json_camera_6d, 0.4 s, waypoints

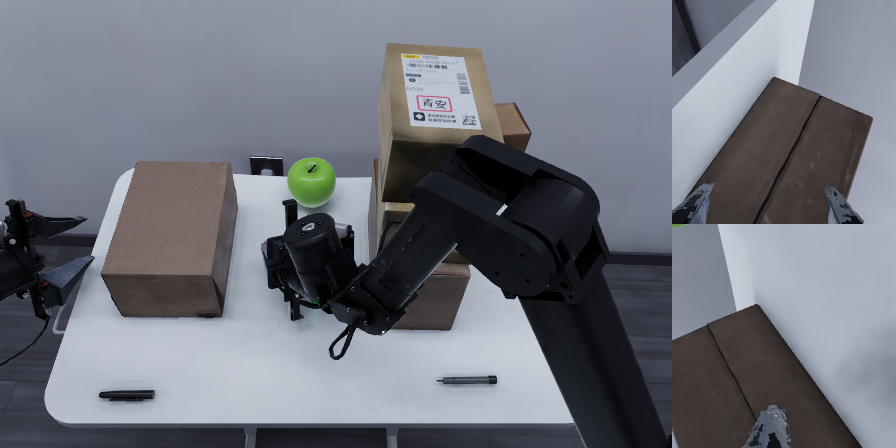R -101 33 806, -54 -25 80, 0 95 30, 0. L -367 25 796, 52 -34 78, 1 -92 -40, 55. Camera 698, 2 -65 -76
{"right": {"position": [-0.101, 0.033, 0.806], "rotation": [0.843, -0.164, 0.513, 0.001, 0.953, 0.302], "gripper": 0.000}, "left": {"position": [-0.367, 0.025, 0.796], "rotation": [-0.853, -0.214, 0.476, 0.006, -0.916, -0.401], "gripper": 0.055}}

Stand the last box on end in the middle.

{"right": {"position": [-0.107, 0.026, 0.804], "rotation": [0.844, -0.163, 0.512, -0.014, 0.946, 0.324], "gripper": 0.000}, "left": {"position": [-0.363, 0.025, 0.796], "rotation": [-0.853, -0.216, 0.475, 0.007, -0.915, -0.404], "gripper": 0.055}}
